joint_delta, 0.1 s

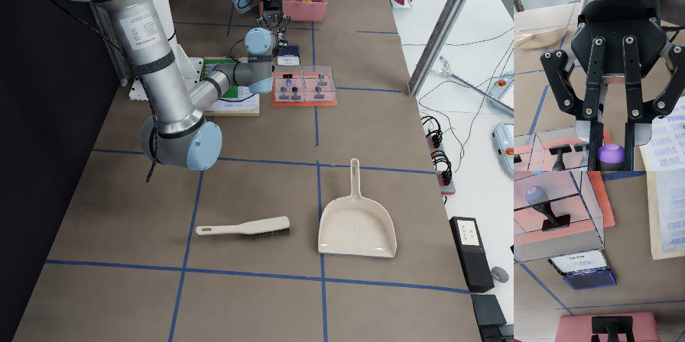R joints 29 -57 88 -21 109 190, 416 30 177, 15 80 -58, -98 18 0, 23. L joints -34 -117 -87 -166 -118 1, 420 57 162, 8 -79 -61, -99 1 -14, 29. Camera 417 -1132 1000, -3 57 -82, 100 6 1

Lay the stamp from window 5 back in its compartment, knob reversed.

R500500500500500500478 L503497507491504498471
